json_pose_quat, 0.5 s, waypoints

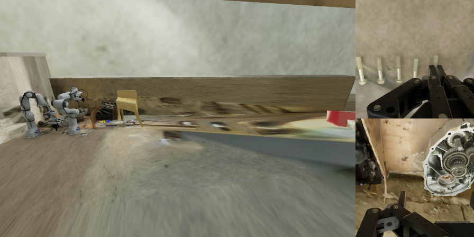R 352 -363 418, 51 -1 -86, 1 100 -1, 88. L 98 23 18, 3 5 -100, -1 100 5, 5. Camera -2819 -1555 1229, 92 -17 -36, -19 -98 0
{"right": {"position": [0.352, -0.363, 0.418], "rotation": [0.264, 0.003, 0.965, -0.004], "gripper": 0.088}, "left": {"position": [0.098, 0.023, 0.018], "rotation": [0.014, -0.003, 1.000, 0.027], "gripper": 0.005}}

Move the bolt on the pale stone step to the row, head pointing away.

{"left": {"position": [0.096, 0.022, 0.018], "rotation": [0.015, -0.002, 1.000, 0.027], "gripper": 0.000}}
